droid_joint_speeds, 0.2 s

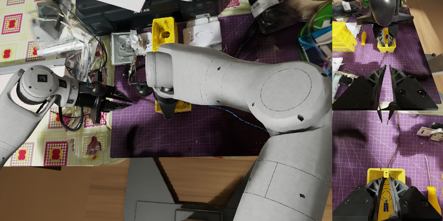R joints -7 -70 -28 -81 47 34 35, 402 21 14, -3 26 -97, 99 11 0, 13. L joints 68 -41 -55 -94 -8 21 -65, 390 118 66, 7 -64 -76, -99 -11 0, 14. Camera 152 -203 860, 25 24 -94, 7 -97 -23

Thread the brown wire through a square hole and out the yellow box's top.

[0.00, 0.00, 0.00, 0.00, 0.00, 0.00, 0.00, 0.86, 0.00, 0.00, 0.00, 0.00, 0.00, 0.00, 0.00, 0.83]
